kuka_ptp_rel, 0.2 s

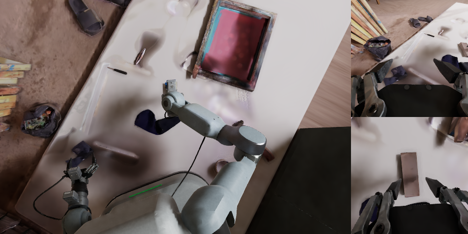R joints -42 48 -25 81 102 -26 51, 427 -287 54, 23 -8 -97, -31 -95 0, 67. L joints 115 -73 -28 -123 -11 14 -3, 296 207 234, 80 -12 -59, -15 -99 0, 101. Camera 236 -222 1321, 6 -3 -100, -37 -93 0

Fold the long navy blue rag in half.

R: PTP_REL {A1 -1.96, A2 -2.37, A3 1.82, A4 3.42, A5 4.88, A6 -0.26, A7 2.94}
R: GRIP(67.6)
